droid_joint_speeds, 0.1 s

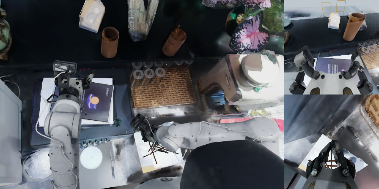R joints -8 -52 -24 -112 -10 34 36, 341 -51 18, 29 31 -90, 73 -69 0, 3. L joints 72 -84 -92 -116 76 -5 -52, 561 236 295, 95 -16 -27, -16 -99 2, 120. Camera 163 188 1072, 33 -23 -92, -13 -97 20

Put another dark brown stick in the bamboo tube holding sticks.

[0.36, 0.15, 0.16, -0.39, 0.14, 0.10, 0.32, 1.00, 0.00, 0.00, 0.00, 0.00, 0.00, 0.00, 0.00, 0.00]
